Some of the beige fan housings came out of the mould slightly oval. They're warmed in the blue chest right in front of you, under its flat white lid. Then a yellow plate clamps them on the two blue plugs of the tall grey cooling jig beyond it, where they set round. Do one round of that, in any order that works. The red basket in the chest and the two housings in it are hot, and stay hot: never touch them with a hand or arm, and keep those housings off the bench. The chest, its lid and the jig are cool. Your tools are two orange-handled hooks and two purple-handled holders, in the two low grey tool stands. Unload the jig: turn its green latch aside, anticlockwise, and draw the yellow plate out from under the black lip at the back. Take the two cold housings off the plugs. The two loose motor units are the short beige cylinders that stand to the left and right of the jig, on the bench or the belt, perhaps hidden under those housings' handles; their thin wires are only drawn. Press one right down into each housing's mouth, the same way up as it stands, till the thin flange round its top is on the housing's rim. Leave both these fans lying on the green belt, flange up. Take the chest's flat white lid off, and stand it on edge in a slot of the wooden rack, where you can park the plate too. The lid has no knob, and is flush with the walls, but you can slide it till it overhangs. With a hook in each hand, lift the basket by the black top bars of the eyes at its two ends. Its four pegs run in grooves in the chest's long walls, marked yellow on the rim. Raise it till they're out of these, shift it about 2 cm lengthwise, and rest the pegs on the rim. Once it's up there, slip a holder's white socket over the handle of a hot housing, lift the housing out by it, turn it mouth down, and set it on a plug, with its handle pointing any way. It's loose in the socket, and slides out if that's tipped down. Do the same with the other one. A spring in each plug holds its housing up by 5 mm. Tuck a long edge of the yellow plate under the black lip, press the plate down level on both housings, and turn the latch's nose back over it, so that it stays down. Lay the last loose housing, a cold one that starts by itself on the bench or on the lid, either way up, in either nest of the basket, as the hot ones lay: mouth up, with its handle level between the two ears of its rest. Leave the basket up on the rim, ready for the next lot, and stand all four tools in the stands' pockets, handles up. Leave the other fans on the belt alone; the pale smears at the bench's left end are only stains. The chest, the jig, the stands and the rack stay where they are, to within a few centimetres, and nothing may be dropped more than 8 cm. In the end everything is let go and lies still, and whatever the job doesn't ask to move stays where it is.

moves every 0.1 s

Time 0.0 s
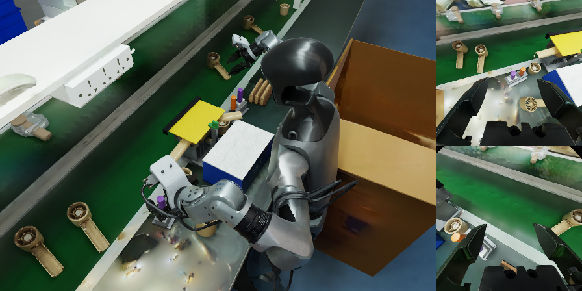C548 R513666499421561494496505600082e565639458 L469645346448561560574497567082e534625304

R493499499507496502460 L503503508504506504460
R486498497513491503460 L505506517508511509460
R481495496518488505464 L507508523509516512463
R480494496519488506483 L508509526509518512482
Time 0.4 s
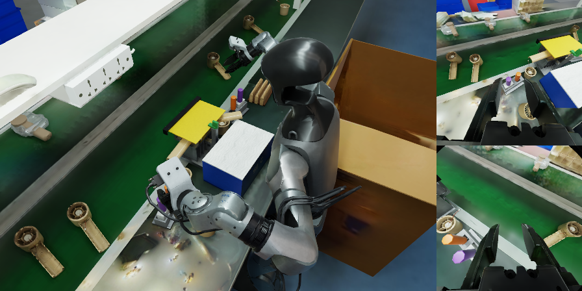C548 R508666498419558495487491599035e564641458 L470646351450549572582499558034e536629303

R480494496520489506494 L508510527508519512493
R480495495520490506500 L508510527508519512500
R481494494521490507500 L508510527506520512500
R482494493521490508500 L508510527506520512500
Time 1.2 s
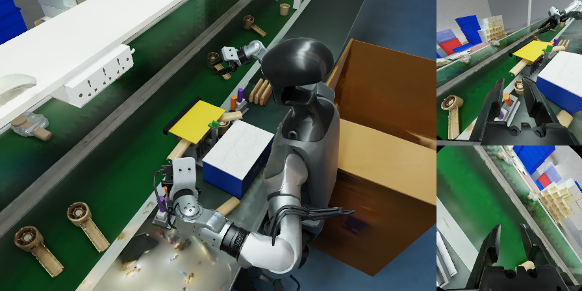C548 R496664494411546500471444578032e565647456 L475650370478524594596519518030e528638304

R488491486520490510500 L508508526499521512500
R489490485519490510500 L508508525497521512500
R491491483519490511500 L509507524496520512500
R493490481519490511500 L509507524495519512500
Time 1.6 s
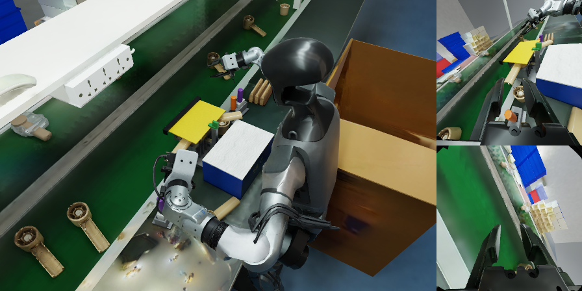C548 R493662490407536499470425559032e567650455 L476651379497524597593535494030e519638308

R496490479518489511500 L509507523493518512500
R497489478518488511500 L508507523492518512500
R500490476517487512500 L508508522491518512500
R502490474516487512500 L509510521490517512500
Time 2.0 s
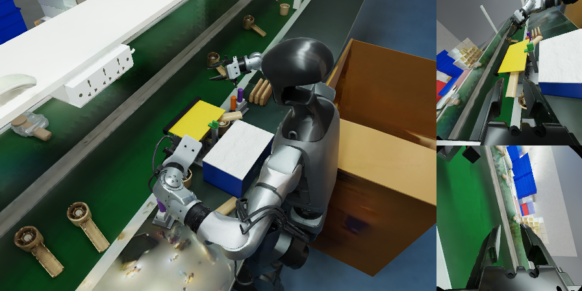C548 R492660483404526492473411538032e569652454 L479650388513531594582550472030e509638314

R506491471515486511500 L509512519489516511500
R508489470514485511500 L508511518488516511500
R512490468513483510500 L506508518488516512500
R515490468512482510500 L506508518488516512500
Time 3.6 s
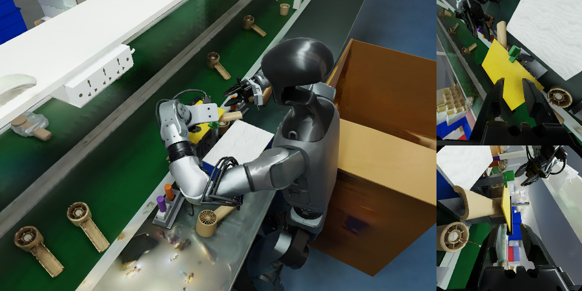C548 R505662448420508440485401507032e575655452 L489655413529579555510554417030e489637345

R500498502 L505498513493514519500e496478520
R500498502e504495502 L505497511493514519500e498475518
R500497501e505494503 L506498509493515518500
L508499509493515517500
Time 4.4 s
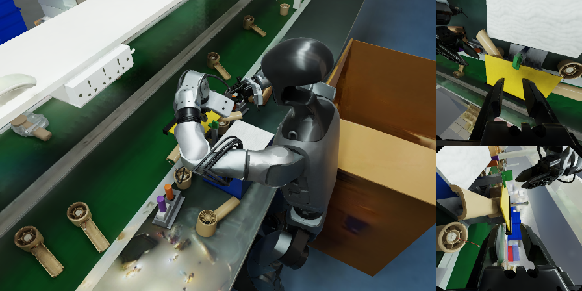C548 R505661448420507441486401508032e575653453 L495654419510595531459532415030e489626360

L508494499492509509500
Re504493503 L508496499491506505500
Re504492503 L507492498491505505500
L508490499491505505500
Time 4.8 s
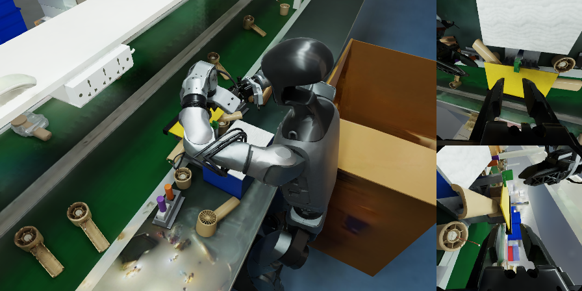C548 R505661448420507441486401507032e576652454 L498654418506598519450519416030e492619364

L506493498492503504500
L506494498489502504500
L506492497486501504500
L505492497486500503500
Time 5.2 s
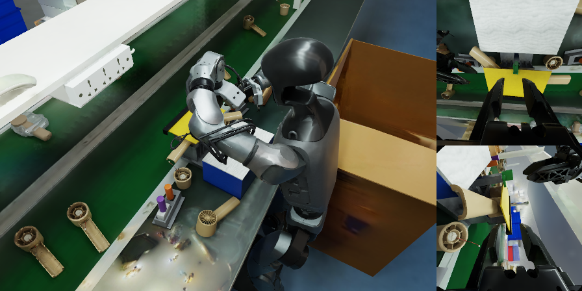C548 R505661448420507441486401508032e576651454 L501652418501600505446504416030e496611369

L501496496491498501500
Re503495502 L499498497497498500500
Re503495502 L499497499
L499495501
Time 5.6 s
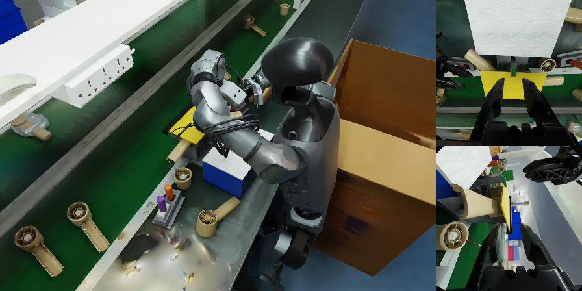C548 R506661448420507441486401507032e577650454 L501653417502600498448499415030e499608371

L499494501
L499494501
L499495501
L500497500
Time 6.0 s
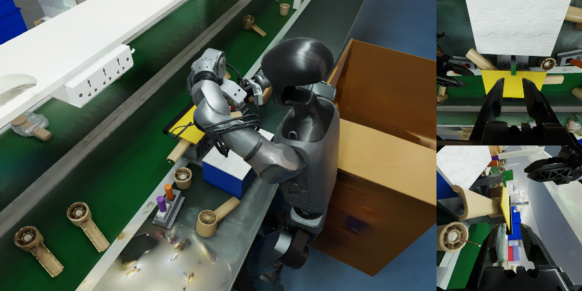C548 R505661448420507441486401508032e577650454 L501651417501600499447500415030e499607371

hold
hold
hold
hold
L499512500499499501500
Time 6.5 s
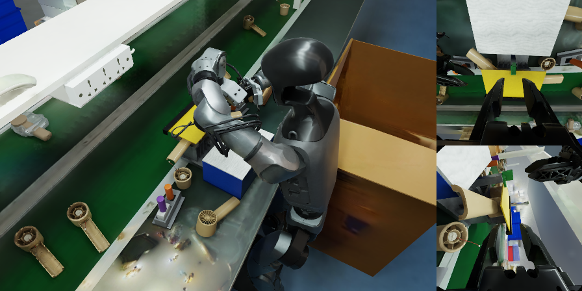C548 R505661448420507441486401508032e577650454 L501651417501600500447500415030e499607371

L498525499
L496532499
L497532499
L498520500e501500502
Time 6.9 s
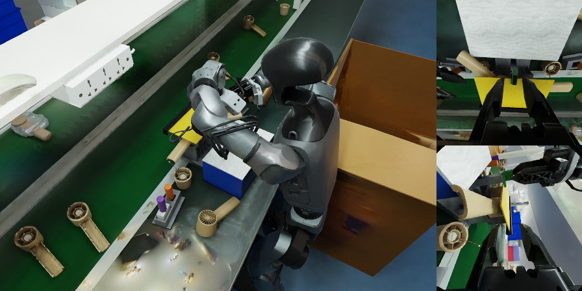C548 R505661448420507441486401507032e577650454 L501661417501600499448500415030e498609371

L498510500e503497502
L498503499499500501470
L501502500499500500470
L501501501500500500485
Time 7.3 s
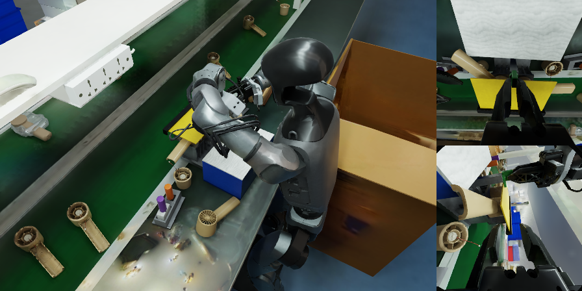C548 R505661448420507441486401507032e577650454 L500662417500600499449499414008e499608371

L500501500500500500493
L500501500500501500493
L500501500500501500493
L500501500500483500493
L500501500500465500493
Re503494502 L500501499500452500493
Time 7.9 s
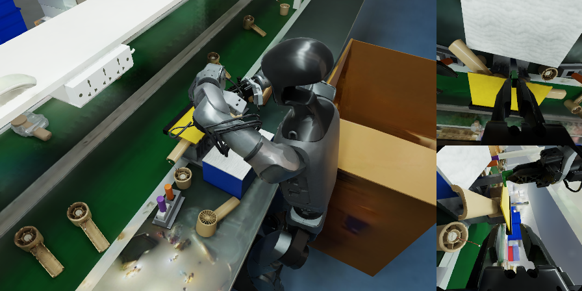C548 R505661448420507441486401507032e577650454 L500662417500600499471499404008e500606371

Re503493503 L500501499500449500493
L500501499500449500493
L500501499500449500493
L500501498500449500493
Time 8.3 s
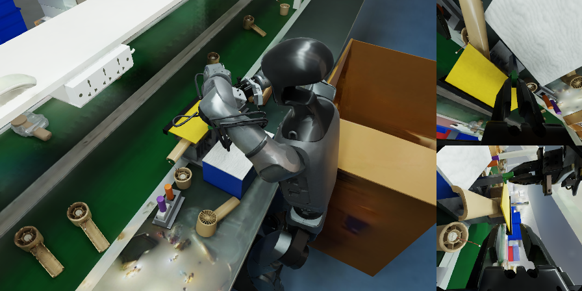C548 R505661448420507441486401507032e577649455 L500662418500600499531499405008e503603372

L500501498500449499493e505502510
L500501498500449499493e503506512
L500501499501449499493
R488501492 L500501498500466499493
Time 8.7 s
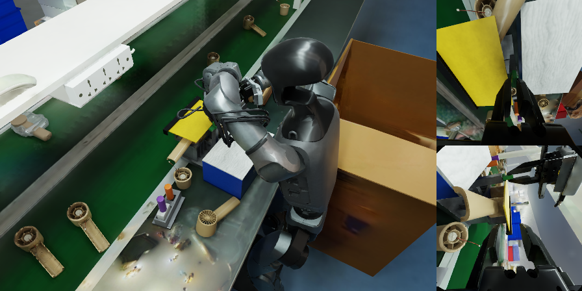C548 R505661448420507441486401507032e577649455 L499662418500600499578500438008e505603376

R475502484e491503500 L500501498500483499493
R479500487 L499501499500495500493
R481502487 L500501499500498500514
R480502485 L500501499500499499506
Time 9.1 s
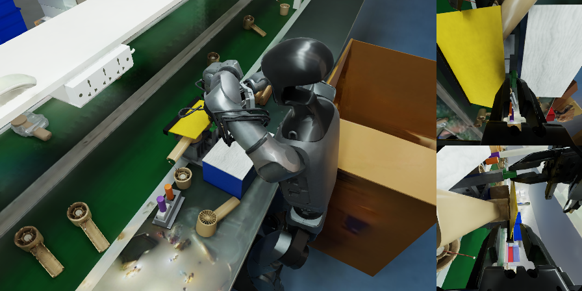C548 R499662444420508441485401506032e574649455 L499662418500600499583500445011e506604377

R484499488 L500487500
R492499495 L500472501
R498499499499501500468 L491468500505501501528
R499498499499500501468 L483474499510501501528
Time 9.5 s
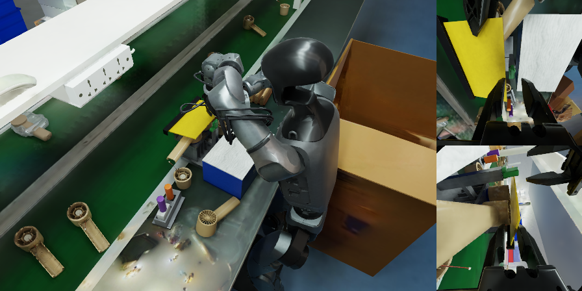C548 R495662441419508441486401507010e572651454 L499654418502600503584500445033e507600375

R500497499499500501483 L469483497512502506515
L463489496513503511500
L466493497511503512500
L465499495509502512500
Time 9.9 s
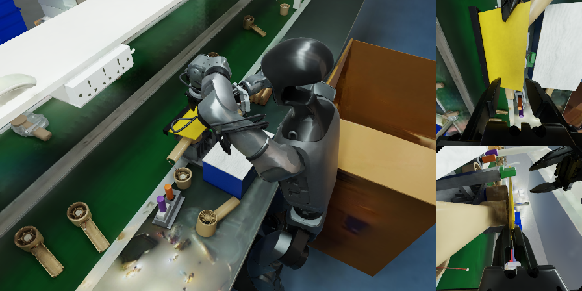C548 R495662441419507441486401507003e572651454 L487650416493598518582515446041e502600365

L462502495509501513500
L459502494510501513500e484513477
R500498500497500495497 L460503494510501513500e484516477
R499495500494500490497 L460502495511501514500
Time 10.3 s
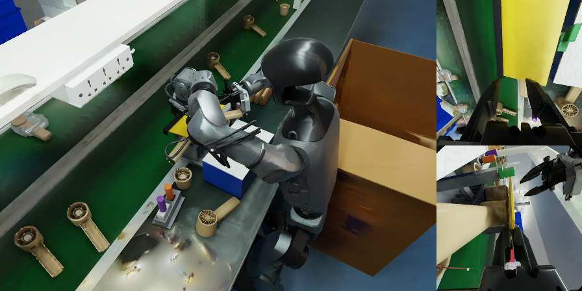C548 R495661441420509441483402509003e573650455 L473653413481594528580531450041e497604357

R499494500492500488497 L462501495511502515500
R501493499492500488497 L462504494511502515500
R503492498492500490497 L462506493511502515500
R504492497493500492497 L465506493510501514500
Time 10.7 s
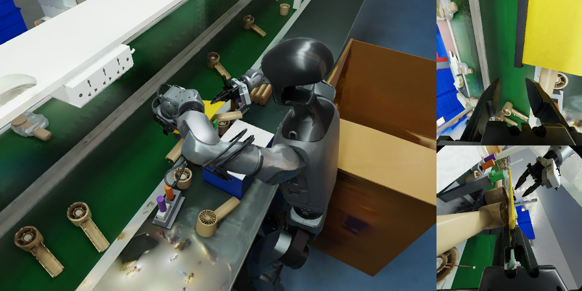C548 R495660441421515440469406516003e574646456 L459656409467586539575549456041e494610349

R505488496494500493497 L467506492511501515500
R505484496495501494497 L466508491512501516500
R504484496496501496497 L473507493510502513500
R503480498497501498497 L475507493511503515500
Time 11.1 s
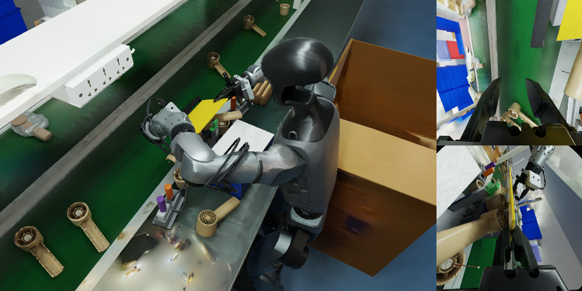C548 R498656439423519439461410520003e577641457 L448660405454574549567565463041e492616342

R504476502497501498497 L474509489513502518500
R511475513501503496497 L479512485514502518500
R517475523505504495497 L490512490514505518500e504523478
R514479521505504497497 L497506495511505514500e503518484
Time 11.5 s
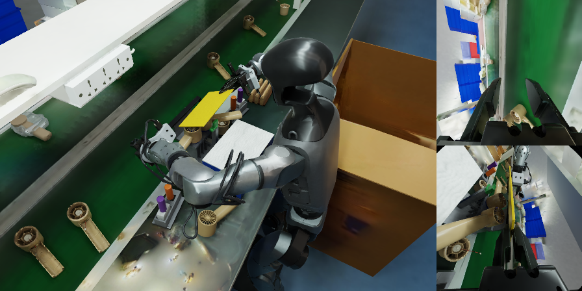C548 R503650443424529442454412516003e581632458 L440668397443558558554580473041e493623334

R514478522504504499497 L506501499512504512500
R517479528505505498497 L513497501513504512500
R520478534507506497497 L519505497513503511500
R513481524504505500497 L515502500509503508500
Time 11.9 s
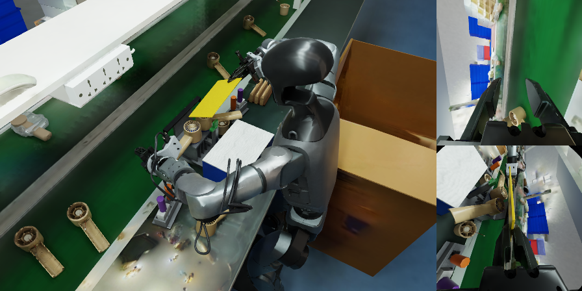C548 R510645451424538447449415512003e584624457 L444670395437543565543589484041e495628329

R513483525506506498497 L521502499510497507500
R516485530510507494497 L526501497513491507500
R514486530513508491497 L535503489512492506500
R511490525513508491497 L537500485510496507500
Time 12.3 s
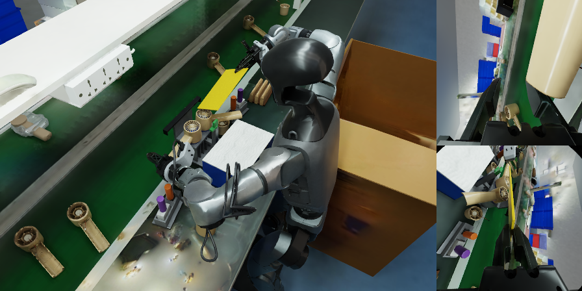C548 R516642459426552457441419503003e586617454 L453672392429529564537593498041e496630327

R506494518510507493497 L531497488507499506500
R507495520511508491497 L527495492506507509500
R508495522512509489497 L525492492506514512500
R512492532513512489497 L526493493505518514500
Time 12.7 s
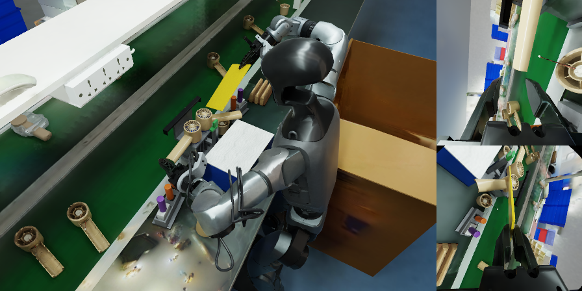C548 R520641465433568470430429496003e586611452 L461670387431517571526597502041e500630322

R514490539511514491497 L525494496504519514500
R510491532507512496497 L518497499502514510500
R510491533507514496497 L517498499500514510500
R512493537509516494497 L518498498500515511500
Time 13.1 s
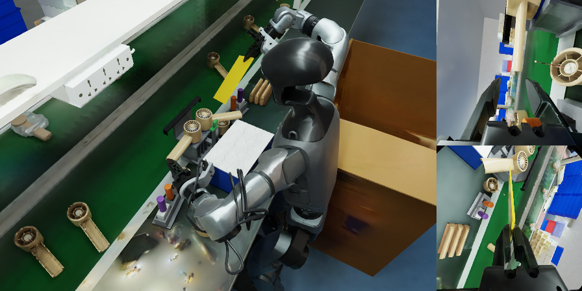C548 R525640475437577485423437499003e586610452 L467669386443506582512599500041e502630320

R514495543511520492497 L520498496499518513500
R513497543511521491497 L521498496498519513500
R513499539512521490497 L515499498498513508500
R511499537512521490497 L510500499499507503500
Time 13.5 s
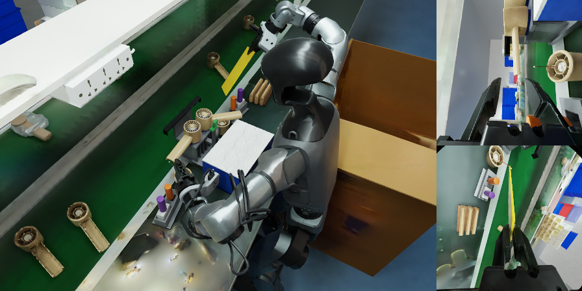C548 R530641487447585507416447510003e586611452 L472668385458502591498600497041e503629319

R512502533513520488497 L505500499e504503496
R510502530513519489497 L503500499
R512501526514518488497 L502497501
R512502522514518488497 L501494503
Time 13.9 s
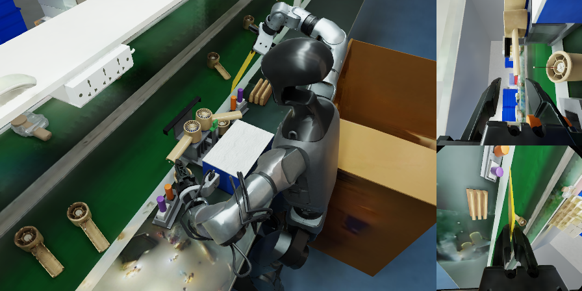C548 R534644495466590527411460521003e585610452 L472668385459501591498600498041e504630318

R513499515514516487497 L503500500
R513497510514515487497 L502502499
R516498504512514486497e498494497
R518499502509514486497e498496498
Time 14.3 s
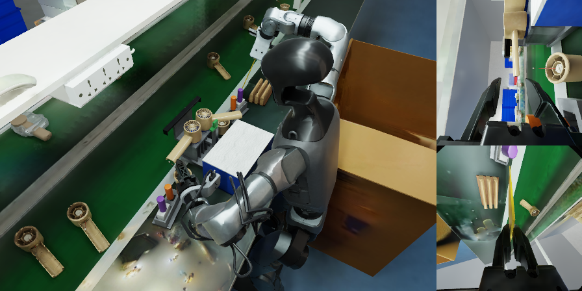C548 R538645495486590540408473529003e584606450 L473668385459502591498600498041e504630318

R513496502508511490497
R510493502507508493497
R507492502506506495497
R508494502505505495497
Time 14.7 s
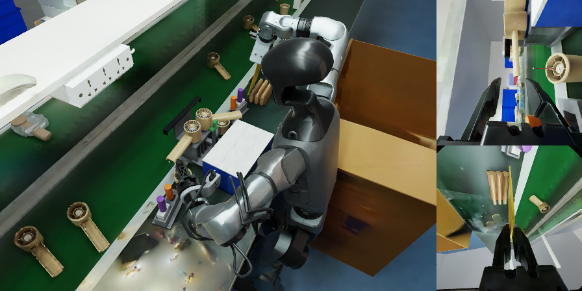C548 R543646493503589545408484537003e583605449 L473668385459501591498600498041e504630318

R508495502505506494497
R507494502505505495497
R506494502504505496497
R503494503503503499497
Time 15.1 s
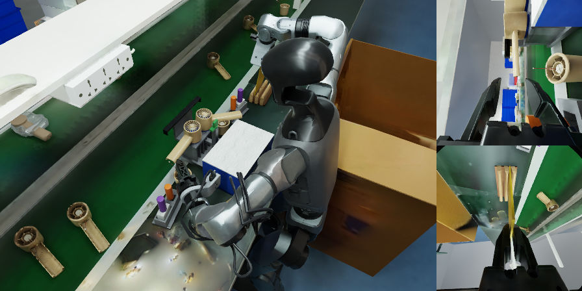C548 R546645492512588547409491540003e582603448 L473668385459501591498600498041e504630318

R501495505503503501497
R500495506503502502497
R500494506503502502497
R500494506503502501497
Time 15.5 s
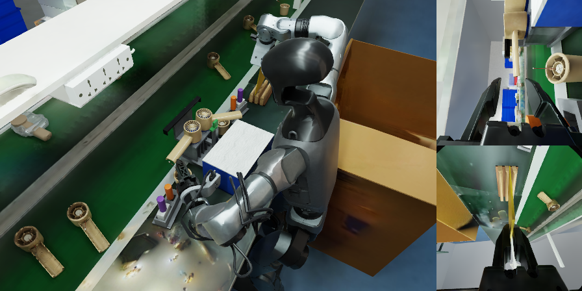C548 R546645492512587547409491541003e582603448 L473668385459501591498600498041e504630318

R500495506503502501498
R499495505503501502497e501503502
R499496503e502504502
R500497503
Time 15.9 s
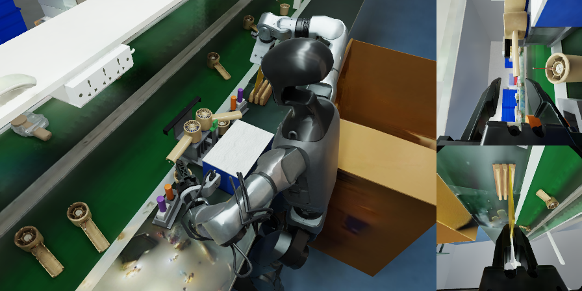C548 R545644493511587548410488541003e582603448 L473668385459501591498600498041e504630318

hold
hold
hold
hold
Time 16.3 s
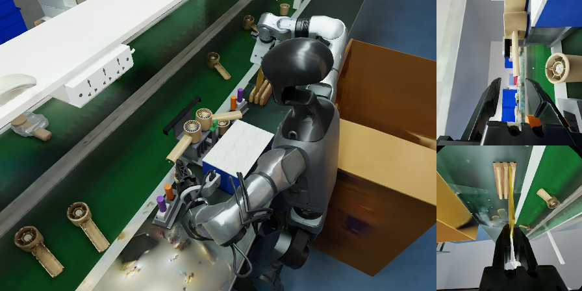C548 R546644493512587549410489542003e582603449 L473668385459501591498600498041e504630318

hold
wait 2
R500510502498500501497 L496502510503500500500
R500519505496500502497 L492505519505501500500
R500524507495500503497 L488504524506501500500
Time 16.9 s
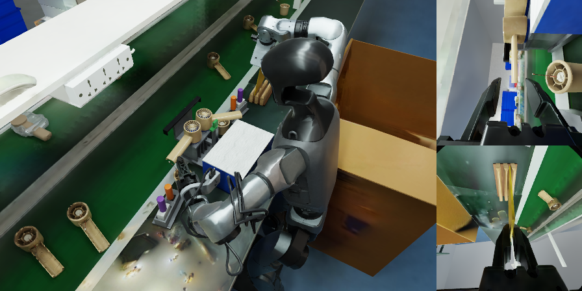C548 R546648494511588547410489542003e582604449 L473670390462499593499600501041e501633321

R499523506494499504497 L484502523505499501500
R499522505494499504497 L485499521503499501500
R499521505494499504497 L487497520
R498512502496499503497 L491496512
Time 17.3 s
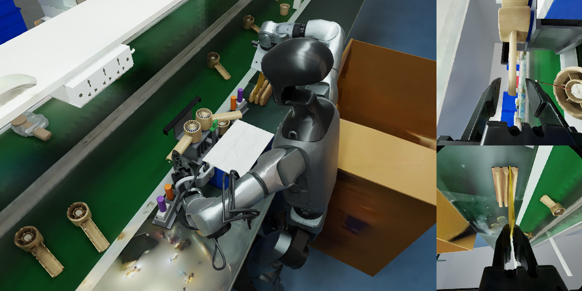C548 R547656497508590542410489542003e581606451 L469670397462496592499600504041e498637325

R498505499497499502497 L495497506
R498501498499500501531 L497497502501499500460
R499501499499500501531 L497497502501499500460
R499501499499500501521 L498497502501499500474
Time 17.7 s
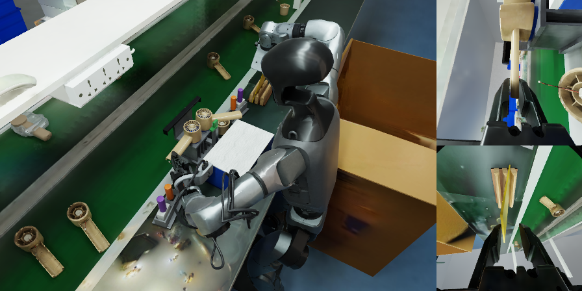C548 R547656497507591541410488541031e581606451 L468670397461495592498600505012e497637326

R499502498 L499500502500500500489
R500501498 L499500502500500500489
R500501499 L500499502500500500489
L500499502
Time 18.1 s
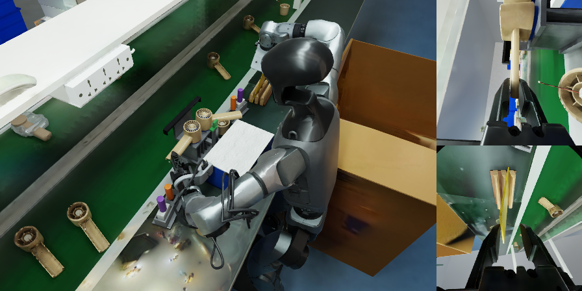C548 R546657497506591540410488541032e582606451 L468670397461495592499600505012e497637326

R500488493
R498472488
R500471486500500499509 L500484502
R504478489500501496509e505504501 L501469501
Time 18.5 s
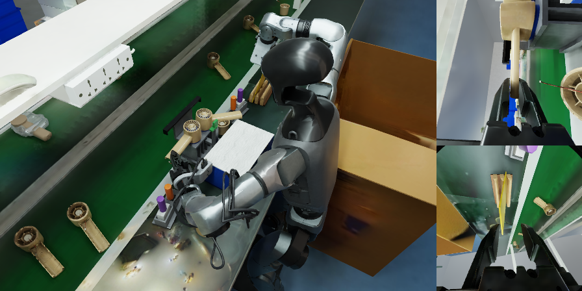C548 R545648493504592539410487541038e583607451 L467667398461497592498600503012e498635325

R493487493502496499505e500500500 L502458501
R479489496504489505500 L502456500
R480492498504490505500 L503472500
R478498496502488507500 L504479497496507501490
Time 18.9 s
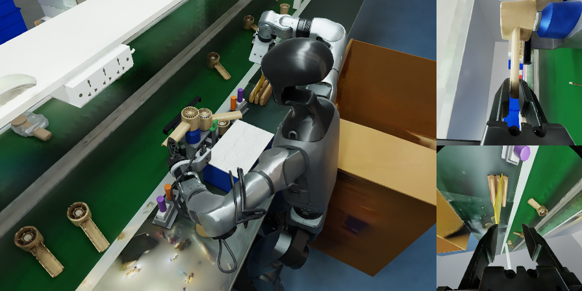C548 R540645492498591542407483533041e584607451 L467655398461497592498600503012e501628321

R474502494502485510500 L503480493489512503490
R471507489500482513500 L502476488485514506490
R472510487500481513500 L504481486483514505490
R476516484501480511500 L504487484481512506490
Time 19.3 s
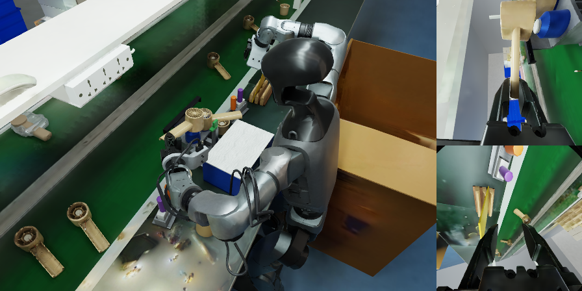C548 R531650488476590537406469515041e586613453 L468647394475512596491599485012e506623317

R479520481501479510500 L503490483481510507490
R484524479502479510500 L502494481480507508490
R489525479503479510500 L501496480480506508490
R495524480503479512500 L501498478480505509490
